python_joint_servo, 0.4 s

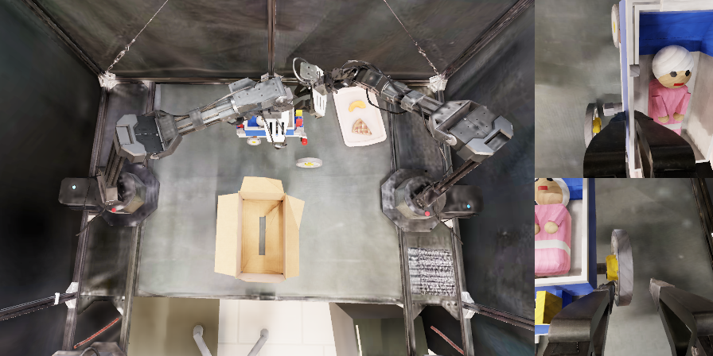R joints -50 11 19 58 45 -84, 281 -68 127, -5 73 -69, 99 -2 -10, 29. L joints 21 34 -39 0 95 -162, 174 -20 167, -1 0 -100, 100 2 -1, 3. Camera -144 -1 987, 21 1 -98, 2 -100 -1
right.servo_j([-0.878, 0.187, 0.331, 1.015, 0.779, -1.458])
right.gripper.move(0.029)
left.servo_j([0.366, 0.598, -0.684, -0.001, 1.654, -2.826])
left.gripper.move(0.003)

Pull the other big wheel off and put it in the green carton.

right.servo_j([-0.857, 0.200, 0.317, 1.025, 0.780, -1.463])
right.gripper.move(0.026)
left.servo_j([0.368, 0.598, -0.684, 0.000, 1.654, -2.826])
left.gripper.move(0.000)
